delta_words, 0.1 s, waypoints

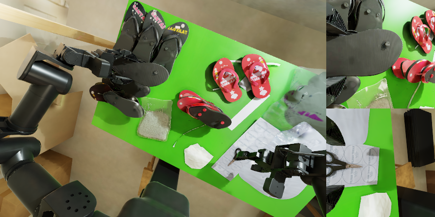R 248 693 -411, -35 74 -57, -86 -1 52, 72. L -253 629 4, 54 82 -19, -35 1 -94, 77. Camera 781, -19 95 -24, 98 20 0

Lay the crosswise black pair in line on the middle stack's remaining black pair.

R right 0 tipaway 0 open 1 L left 13 down 7 near 50 tipnear 1 close 23
